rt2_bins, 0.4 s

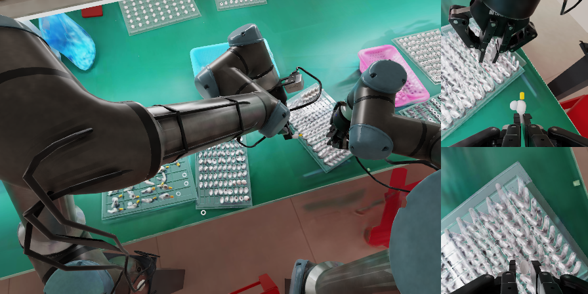R 456 -269 43, 5 0 -100, -100 0 -5, 22. L 436 -125 93, -38 -47 -80, -93 19 33, 7. Camera 69 16 765, 42 7 -90, 8 -100 -4

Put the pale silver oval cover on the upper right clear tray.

0 126 120 151 131 128 128 191 129 124 128 133 127 128 255
